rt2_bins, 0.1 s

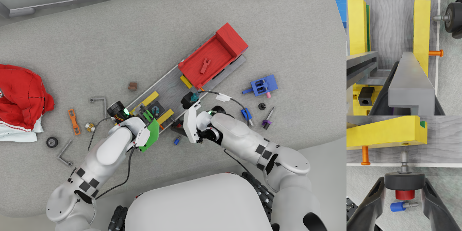R 264 -27 31, 24 61 -75, 40 -77 -50, 29. L 286 40 75, 24 -44 -87, -89 -46 -1, 10. Camera 204 9 1023, 9 -3 -100, -22 -97 1

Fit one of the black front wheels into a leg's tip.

0 129 128 127 128 126 126 255 129 128 129 128 128 128 255
